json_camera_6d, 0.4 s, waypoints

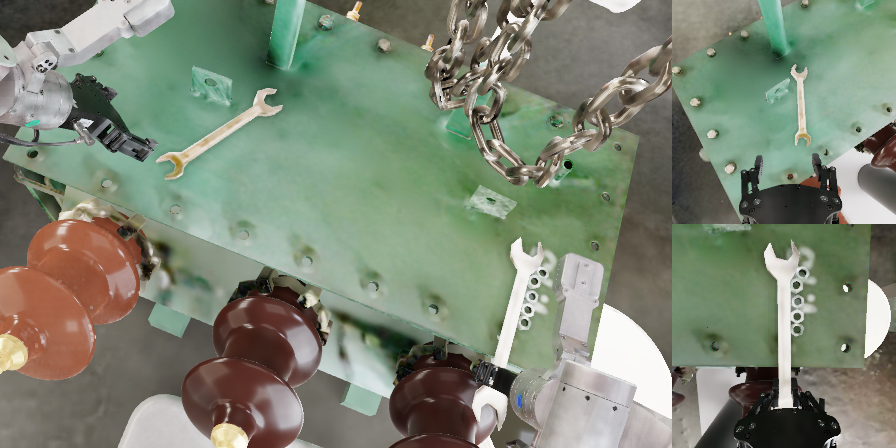R 195 181 855, -6 7 100, 93 36 3, 16. L -234 -115 797, 24 0 97, 63 76 -16, 69. Camera 849, 14 -31 -94
{"right": {"position": [0.195, 0.181, 0.855], "rotation": [0.354, -0.932, 0.083, 0.934, 0.357, 0.029], "gripper": 0.016}, "left": {"position": [-0.234, -0.115, 0.797], "rotation": [0.735, -0.652, -0.186, 0.633, 0.758, -0.157], "gripper": 0.069}}

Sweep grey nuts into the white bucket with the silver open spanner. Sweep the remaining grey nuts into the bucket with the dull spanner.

{"right": {"position": [0.219, 0.192, 0.856], "rotation": [0.353, -0.932, 0.084, 0.934, 0.356, 0.029], "gripper": 0.000}, "left": {"position": [-0.234, -0.115, 0.797], "rotation": [0.735, -0.653, -0.186, 0.633, 0.758, -0.157], "gripper": 0.070}}
